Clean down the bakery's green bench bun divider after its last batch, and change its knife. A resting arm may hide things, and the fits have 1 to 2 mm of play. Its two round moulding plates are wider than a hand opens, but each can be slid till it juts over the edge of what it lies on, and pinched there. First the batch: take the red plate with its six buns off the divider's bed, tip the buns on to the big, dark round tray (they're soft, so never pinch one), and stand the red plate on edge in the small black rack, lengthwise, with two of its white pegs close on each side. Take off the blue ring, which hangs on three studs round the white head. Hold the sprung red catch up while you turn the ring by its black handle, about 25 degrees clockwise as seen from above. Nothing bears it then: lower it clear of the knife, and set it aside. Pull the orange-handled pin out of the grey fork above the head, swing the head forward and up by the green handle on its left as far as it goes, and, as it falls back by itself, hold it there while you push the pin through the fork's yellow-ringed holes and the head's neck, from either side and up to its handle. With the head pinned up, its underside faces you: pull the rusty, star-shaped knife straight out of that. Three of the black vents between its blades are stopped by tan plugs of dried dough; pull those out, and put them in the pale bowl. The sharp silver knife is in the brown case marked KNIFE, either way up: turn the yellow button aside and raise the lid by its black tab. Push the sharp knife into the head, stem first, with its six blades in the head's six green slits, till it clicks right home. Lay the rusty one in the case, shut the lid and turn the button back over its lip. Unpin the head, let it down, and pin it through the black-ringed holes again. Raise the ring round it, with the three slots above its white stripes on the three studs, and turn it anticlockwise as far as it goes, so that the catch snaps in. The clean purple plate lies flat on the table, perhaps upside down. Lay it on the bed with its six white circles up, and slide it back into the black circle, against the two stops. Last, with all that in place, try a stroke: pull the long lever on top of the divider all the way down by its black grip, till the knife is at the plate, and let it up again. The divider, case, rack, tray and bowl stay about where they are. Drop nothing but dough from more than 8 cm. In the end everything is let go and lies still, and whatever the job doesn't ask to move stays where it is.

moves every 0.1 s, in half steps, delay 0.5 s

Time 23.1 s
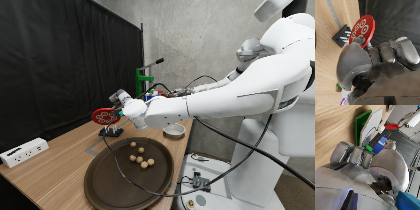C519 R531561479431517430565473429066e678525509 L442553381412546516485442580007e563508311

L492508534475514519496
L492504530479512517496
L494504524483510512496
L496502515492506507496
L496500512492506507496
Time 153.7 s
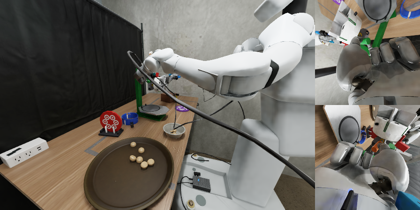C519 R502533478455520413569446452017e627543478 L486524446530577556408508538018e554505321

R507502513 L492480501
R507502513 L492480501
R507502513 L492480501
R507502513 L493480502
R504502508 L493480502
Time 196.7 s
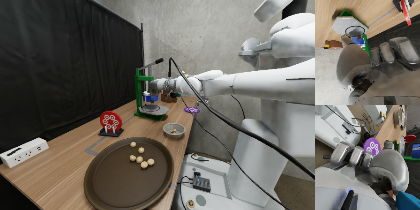C519 R599582494442526423510408462052e704532464 L499543412476587543411462526093e587501293

R521504506475524490500
R518514506476524489500e548450549
R508536509483518489500e541454555
R507550513491512488500e529464550
R503554512495508491500e510482533
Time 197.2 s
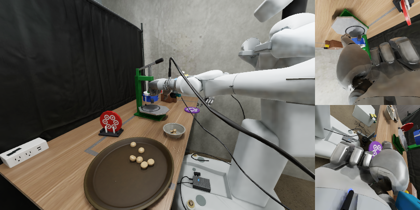C519 R606582493430516430495402482043e705531464 L499543412476587543411462526093e587501293

R501534506498504496500
R492520501
R489518501
R488520503e502492524
R488516503e505486529
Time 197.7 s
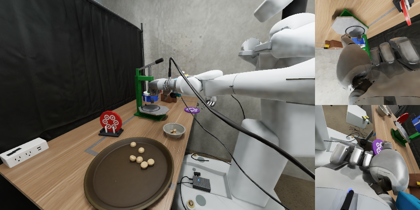C519 R608588494421511439488401498043e709527468 L499543412476587543411462526093e587501293

R493516502
R496516499
R490512500
R489510504e500492523
R489504504e505486526
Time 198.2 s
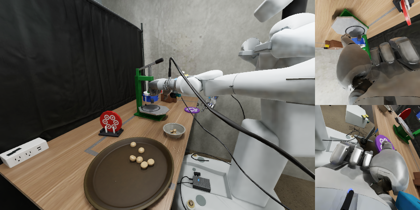C519 R607594495421511440487401500043e709526471 L499543412476587543411462526093e587501293

R498504503
hold
R494498501
R493496502
R494496501
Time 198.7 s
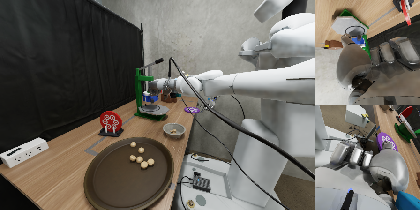C519 R606598495421511440487401500043e710524474 L499543412476587543411462526093e587501293

R494498501
R497498500
R497496500
R496496502
R497498500
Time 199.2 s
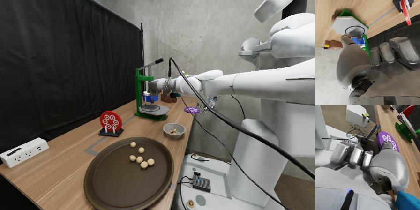C519 R607599495421511440486401500043e710523476 L499543412476587543411462526093e587501293

hold
R497498500
R497498500
R497498500
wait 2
R481500495500500500491
R464502488500500500491
R452498481499498502492
R453500479499498502495e481512515
R469498488e494498521
R489504494
R497506498
R498502496498502499473
R498500499498502499473e504492508
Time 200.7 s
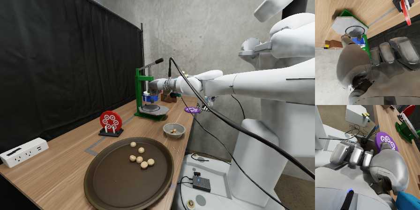C519 R598598492421511439487401499029e707527476 L499543412476587543411462526093e587501293

R500500500500500500495e504490511
R503502502500500500495
R504504498498500499495
hold
hold
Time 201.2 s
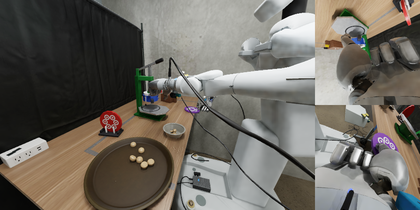C519 R596599491421511440487401499008e706527478 L499543412476587543411462526093e587501293

R500484500
R500470500
R498460503
R499460504e520470520
R499474504e517470523
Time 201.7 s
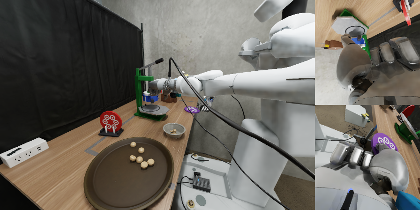C519 R596599491421511439486401499008e706526479 L499543412476587543411462526093e587501293

R506496505
R506502499
hold
hold
hold
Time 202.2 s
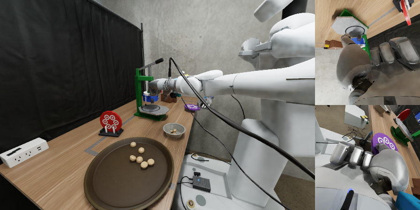C519 R596591491421511439487401500008e708524481 L499543412476587543411462526093e587501293

hold
R469472484500498500495
R437444467500496500495
R412428457500492503495e448534528
R408432462500492503495e448516554
R424458461500492500495
R433478459500494500495
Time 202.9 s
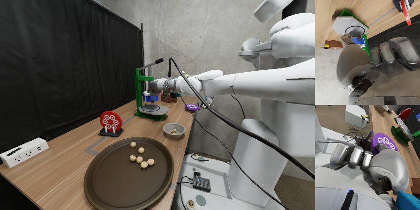C519 R596591490422513439484401500008e706523483 L499543412476587543411462526093e587501293

R438486460500494497495e462486562
R437490457498492499495e458478571
R440502456500492497495
R441506452500492497495
R437500454498492499495
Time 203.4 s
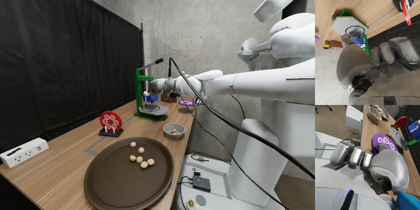C519 R578578480424511435485401500008e697528490 L499543412476587543411462526093e587501293

R434498454498492499495e433500542
R436498456498494499495e431494543
R439500455500492497495
R438502452500492497495
R435498457500494500495
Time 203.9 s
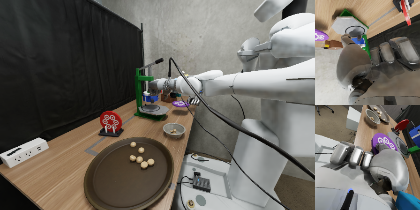C519 R563576470428512431483401500008e684528501 L499543412476587543411462526093e587501293

R432500460497494500495e421498520
R436502468e425490525
R446506481
R457508487
R461508495e457494510
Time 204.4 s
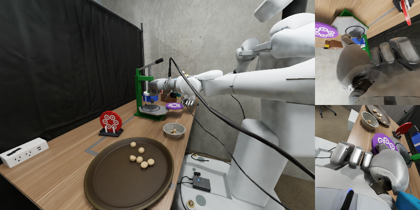C519 R547576460432513428482402499008e667529508 L499543412476587543411462526093e587501293

R467508500e463486515
R476508502
R483508499
R487504500
R488506499e484488511
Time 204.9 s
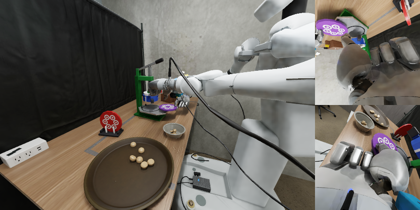C519 R534577454434512426482402501008e653530510 L499543412476587543411462526093e587501293

R490510500e484488511
R493516502
R493514500
R494508501
R496502499
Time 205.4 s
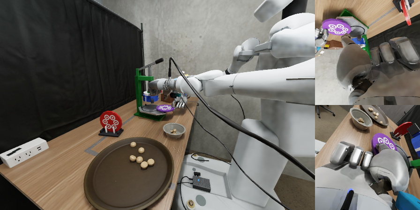C519 R530578454434512426482402500008e648529511 L499543412476587543411462526093e587501293

hold
hold
hold
R500502500500498500524
R500502500500498500524
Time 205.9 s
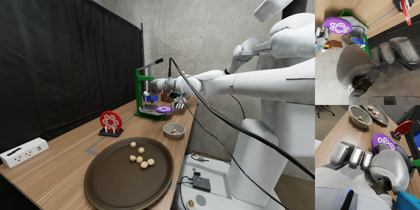C519 R528580454434512426482402500008e646528512 L499543412476587543411462526093e587501293

R500500500501500498515
hold
hold
hold
hold
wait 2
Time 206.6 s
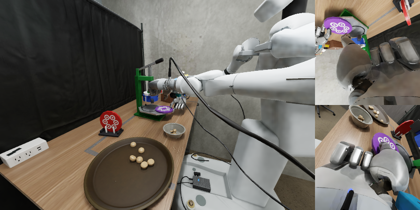C519 R528581454434513426481402500026e646527512 L499543412476587543411462526093e587501293

R522500497
R546498495
R561496512505496506500 Le514528505
R559492528510492513500 Le518534506
R542486553520490520500 L523514510502504501500
R531482564524488524500 L542528517500506503500
R516488545516492515500e529458525 L536526515
R512484534516492515500e524460521 L542530517501506498500e520524503
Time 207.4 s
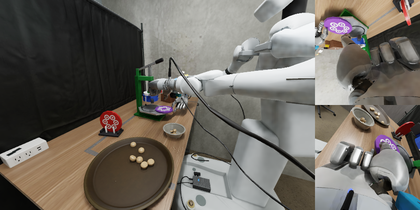C519 R533580454435512425482402499026e651526514 L499543412476587543411462526093e587502293

R512476537520488523500 L548534519500508503500e525526504
R510484530515492517500 L545532517501506498500
R507480523515492514500 L545532517500506497500
R503468520520488520500 L551534522499508502500
R498472519515492517500 L542528517
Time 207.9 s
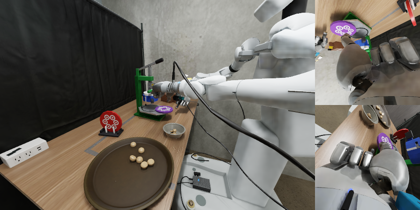C519 R541576465439513422501402482026e663516520 L505547414474587543413460529093e591507293

R498470509515492517500 L545530517501504498500
R497462508521488521500e520492497 L550534521502506501500
R496468505516492515500e518504493 L544530519501506498500
R495466504515492517500 L544532519500506497500
R494458505520488523500 L550536521499508502500
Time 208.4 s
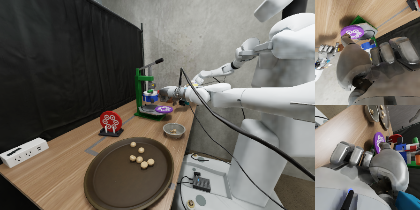C519 R541569471443515419518406470026e667508523 L515554418476587544415460534093e594510294

R495468504515492517500 L538528517
R495468504515490517500e513506493 L535530517501504498500
R494458505521488521500e516508492 L540536523500506503500
R488444509525488527500 L551548529500508500500
R489444504525486530500 L550550531500508500500
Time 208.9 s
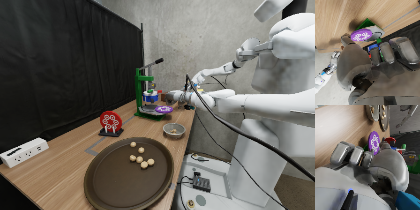C519 R540561473447519417536416458026e671506523 L525562422477587544418459538093e597513295

R492448504525484527500 L544550531500508500500
R492450504523486526500e512506494 L544550531500508500500
R490448507525486527500e512516491 L542550530500508500500
R488446506524486528500 L542548530500508500500
R487444507526486528500 L520542530500506500500
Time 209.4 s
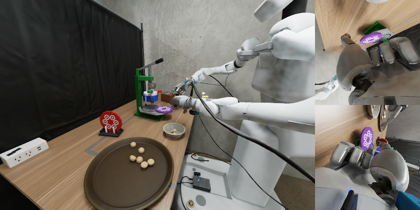C519 R537550474451524416556434449026e674505523 L535571427478587545421457543093e600518297

R488450509525486527500 L498534529500504500500
R490450510525486527500e501510496 L473518525
R489452511526488525500e499518494 L463508519
R486444512525488527500 L458500518
R484442511525486530500 L459498517
